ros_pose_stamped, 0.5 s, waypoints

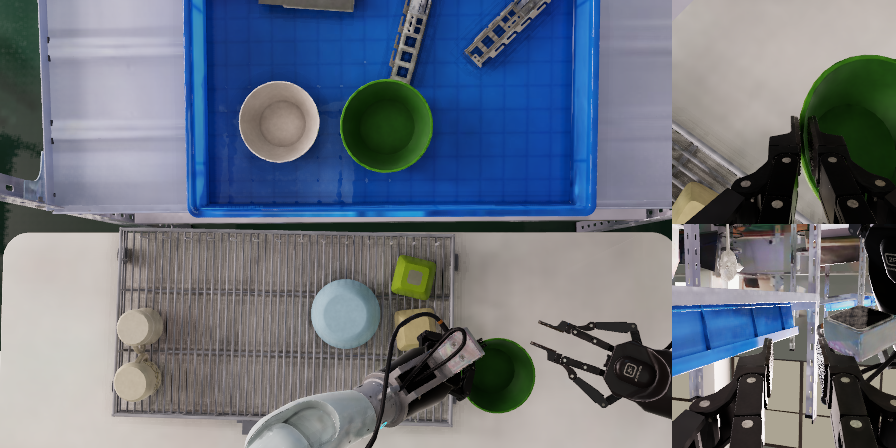R 467 -74 329, 33 90 -29, -94 34 -2, 25. L 436 -12 163, 27 -62 -74, -80 -57 19, 5. Camera 542 163 1366, 6 4 -100, 3 -100 -4
right_pose: {position: {x: 0.4674, y: -0.0743, z: 0.3288}, orientation: {x: -0.465, y: 0.654, z: 0.336, w: 0.493}}
right_gripper: {position: 0.0252}
left_pose: {position: {x: 0.4361, y: -0.0122, z: 0.1631}, orientation: {x: 0.845, y: -0.394, z: 0.270, w: 0.240}}
left_gripper: {position: 0.0054}

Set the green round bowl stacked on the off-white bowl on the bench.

right_gripper: {position: 0.0263}
left_pose: {position: {x: 0.3700, y: -0.0753, z: 0.0791}, orientation: {x: 0.855, y: -0.357, z: 0.264, w: 0.270}}
left_gripper: {position: 0.0000}
